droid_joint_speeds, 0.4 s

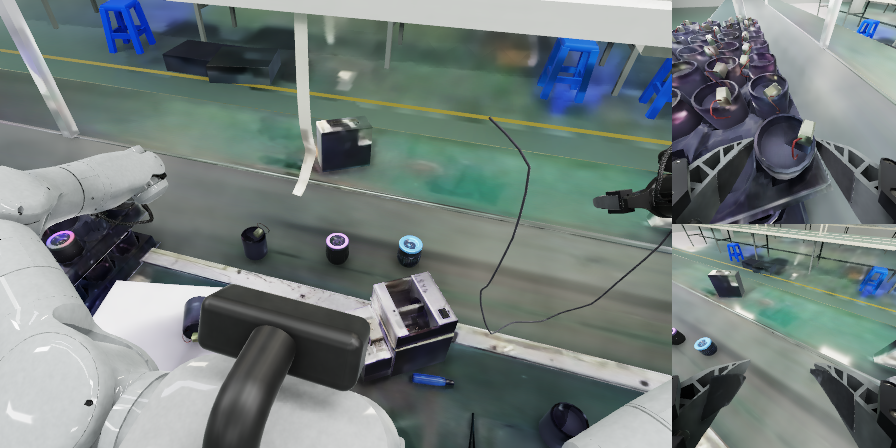R joints 29 -44 -58 -39 100 19 54, 642 -419 284, 66 39 -64, 51 -86 0, 78. L joints 154 31 -120 -66 -156 -8 57, 471 682 127, 19 74 -64, 97 -25 0, 70. Camera -87 -88 774, 70 22 -68, 31 -95 0

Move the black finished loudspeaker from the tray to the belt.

[0.00, 0.00, 0.00, 0.00, 0.00, 0.00, 0.00, 0.00, -0.34, -0.06, 0.03, -0.09, 0.09, 0.18, 0.21, 0.00]
